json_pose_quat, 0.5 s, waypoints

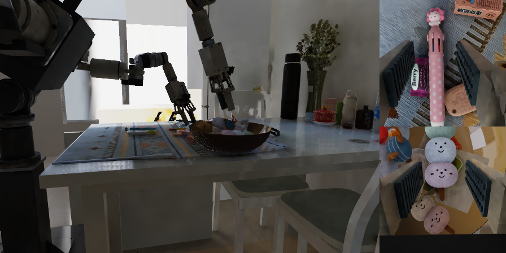R 548 -259 149, 34 3 -94, 9 -100 1, 37. L 496 16 59, 28 -44 -85, -84 -54 0, 35. Camera 273 -960 214, 22 96 -17, 98 -22 0
{"right": {"position": [0.548, -0.259, 0.149], "rotation": [0.005, -0.984, -0.046, -0.172], "gripper": 0.037}, "left": {"position": [0.496, 0.016, 0.059], "rotation": [0.132, 0.845, -0.460, 0.239], "gripper": 0.035}}

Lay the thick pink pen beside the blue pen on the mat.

{"right": {"gripper": 0.036}, "left": {"position": [0.509, -0.004, 0.020], "gripper": 0.034}}
